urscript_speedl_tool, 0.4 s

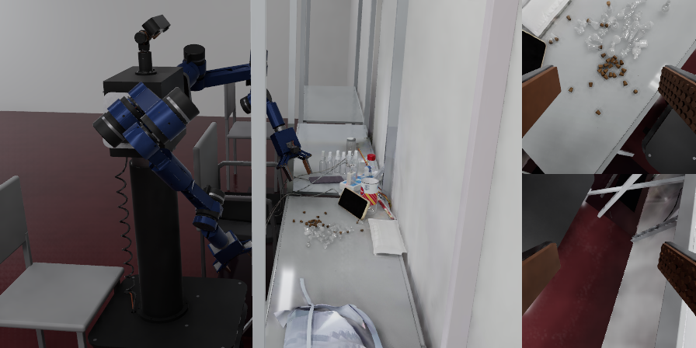R -66 857 1542, 25 72 65, 83 -50 24, 75. L 143 695 1871, 39 82 -42, -84 13 -53, 75. Camera 858, 0 34 94, 100 0 0

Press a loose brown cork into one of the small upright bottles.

speedl(in_tool([-0.001, 0.360, -0.004, -0.03, 0.57, 1.11]), a=5) # right
rq_move(1) # right
speedl(in_tool([0.016, -0.001, 0.067, 0.40, -0.63, -1.42]), a=5) # left
rq_move(0) # left
